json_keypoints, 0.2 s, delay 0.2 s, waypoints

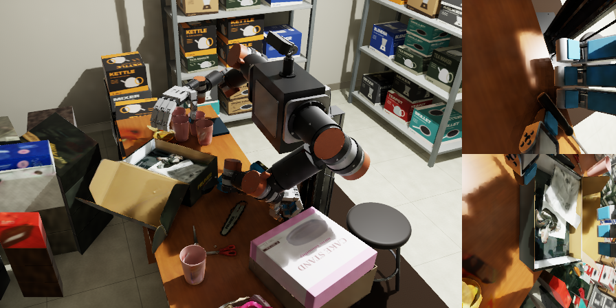R 393 -313 251, 5 15 -99, -98 -17 -7, 126, tips -101 -37 149, -153 -186 136, -124 -204 134, -97 -224 130. L 85 236 9, 3 -8 -100, -97 -25 -1, 8, tips -99 74 130, -85 93 120, -56 101 110, -30 115 103. Camera 786 1472 1305, -28 -78 -56, -94 34 0
{"right": {"points": [386.9, -330.3, 369.4, 464.6, -300.4, 256.2, 320.9, -324.7, 245.5], "thumb": [-101.4, -37.3, 148.7], "index": [-152.8, -186.1, 136.0], "middle": [-124.3, -204.5, 133.6], "ring": [-96.6, -223.8, 130.3]}, "left": {"points": [81.6, 245.2, 128.7, 71.5, 232.0, 9.0, 98.9, 239.0, 9.3], "thumb": [-99.2, 73.8, 130.0], "index": [-85.3, 93.0, 119.6], "middle": [-55.8, 101.1, 110.2], "ring": [-30.1, 115.3, 102.8]}}

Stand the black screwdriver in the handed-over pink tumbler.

{"right": {"points": [387.2, -330.6, 369.4, 465.7, -300.5, 256.1, 319.8, -324.8, 245.6], "thumb": [-102.5, -37.0, 148.7], "index": [-152.3, -185.5, 136.3], "middle": [-123.9, -203.8, 133.9]}, "left": {"points": [69.8, 247.8, 128.6, 58.5, 235.7, 9.0, 86.1, 239.9, 9.2], "thumb": [-99.1, 73.7, 130.0], "index": [-85.7, 93.6, 120.2], "middle": [-55.7, 101.0, 110.0], "ring": [-30.0, 115.0, 102.5]}}
